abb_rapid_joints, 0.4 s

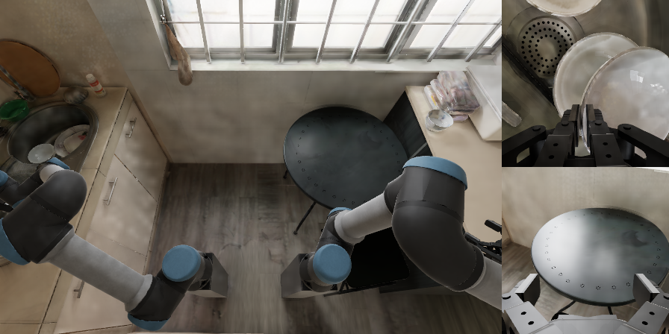R joints -297 -81 89 -42 -58 -160, 84 -670 1085, 79 39 -47, 44 -90 0, 85. L joints -121 -41 75 -144 -82 -109, 279 1047 791, 7 37 -93, 16 91 37, 6. Camera -132 14 1828, 50 1 -87, 1 -100 0
T_ROB_R: MoveAbsJ [-296.9,-81.2,89.0,-41.6,-58.0,-160.4], vmax, fine, tool0;
T_ROB_R: g_MoveTo 84.9;
T_ROB_L: MoveAbsJ [-120.7,-41.4,74.5,-144.0,-82.4,-109.2], vmax, fine, tool0;
T_ROB_L: g_MoveTo 6.4;

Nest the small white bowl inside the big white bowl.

T_ROB_R: g_MoveTo 85.0;
T_ROB_L: MoveAbsJ [-120.4,-41.1,74.1,-144.0,-82.5,-108.9], vmax, fine, tool0;
T_ROB_L: g_MoveTo 0.0;
